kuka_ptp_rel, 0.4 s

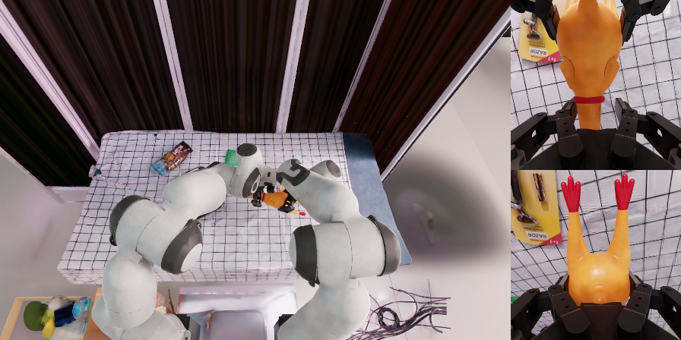R joints 26 5 -26 -142 47 142 19, 483 -191 128, 9 42 -90, -98 21 0, 67. L joints -30 19 -3 -119 -13 141 33, 493 -97 132, -4 -17 -98, -98 19 0, 50. Camera -90 -43 1237, 55 -3 -84, -1 -100 3

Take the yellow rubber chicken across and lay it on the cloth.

R: PTP_REL {A1 0.06, A2 -0.08, A3 -0.08, A4 0.02, A5 -0.14, A6 -0.06, A7 0.14}
R: GRIP(26.7)
L: PTP_REL {A1 0.09, A2 0.05, A3 0.04, A4 0.03, A5 -0.19, A6 -0.05, A7 0.42}
L: GRIP(62.1)
